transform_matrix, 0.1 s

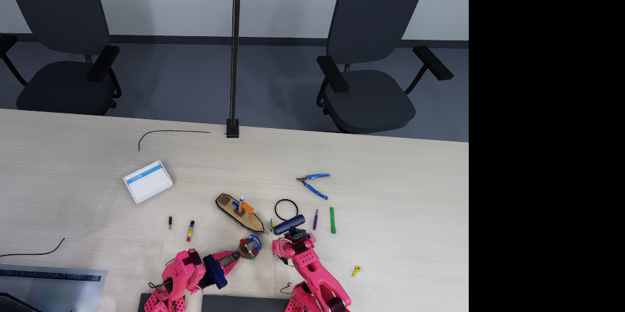R 148 -121 62, 32 16 -93, -1 99 16, 18. L 123 15 18, 51 -74 -43, -83 -56 0, 19. Camera -105 24 878, 57 0 -82, 4 -100 3
right matrix: -0.946 -0.007 0.324 0.148 0.047 0.987 0.156 -0.121 -0.321 0.163 -0.933 0.062; gripper: 0.018
left matrix: 0.240 -0.825 0.511 0.123 -0.356 -0.564 -0.745 0.015 0.903 -0.003 -0.429 0.018; gripper: 0.019

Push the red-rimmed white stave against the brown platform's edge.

right matrix: -0.985 0.049 0.168 0.150 0.062 0.995 0.075 -0.119 -0.163 0.084 -0.983 0.062; gripper: 0.017
left matrix: 0.241 -0.824 0.512 0.120 -0.355 -0.566 -0.744 0.015 0.903 -0.002 -0.429 0.017; gripper: 0.000
